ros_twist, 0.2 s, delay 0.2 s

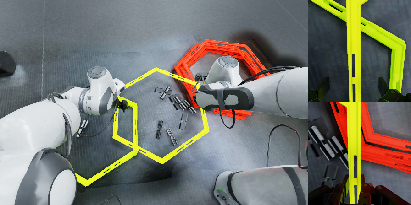R 411 -343 107, 0 0 -100, -31 -95 0, 24. L 556 106 75, 0 0 -100, -30 -95 0, 86. Camera 122 43 925, 43 -16 -89, -35 -94 0

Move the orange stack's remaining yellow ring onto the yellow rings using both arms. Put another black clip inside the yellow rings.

right_twist: {linear: {x: 0.000, y: 0.000, z: 0.000}, angular: {x: 0.00, y: 0.00, z: 0.00}}
right_gripper: {position: 0.000}
left_twist: {linear: {x: 0.000, y: 0.000, z: -0.003}, angular: {x: -0.02, y: 0.00, z: 0.00}}
left_gripper: {position: 0.024}
